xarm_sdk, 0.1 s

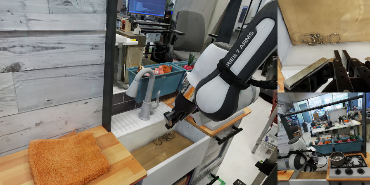R 659 -67 125, 32 0 -95, -1 100 0, 11. Camera 314 394 519, 69 -57 -44, -58 -80 13
arm.set_servo_cartesian([658.8, -67.2, 124.9, -179.9, 18.8, -179.2])
arm.set_gripper_position(103)

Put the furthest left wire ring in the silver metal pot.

arm.set_servo_cartesian([676.7, -56.6, 83.8, -179.0, 20.9, -178.4])
arm.set_gripper_position(113)
